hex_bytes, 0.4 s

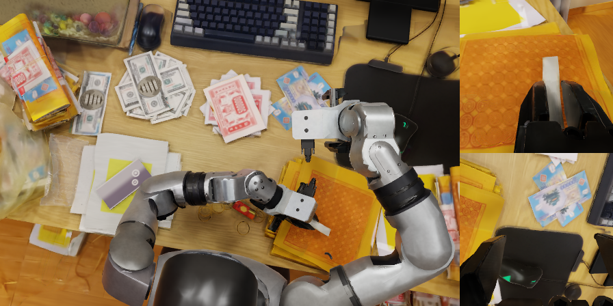R 177 741 215, -12 95 28, -6 -29 95, 75. L 170 881 38, 75 51 -42, -48 -2 -88, 13. Camera 944, 0 98 20, 100 0 0

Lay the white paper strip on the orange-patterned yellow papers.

8008008008008008001116CB7EE8B4800800800FFF
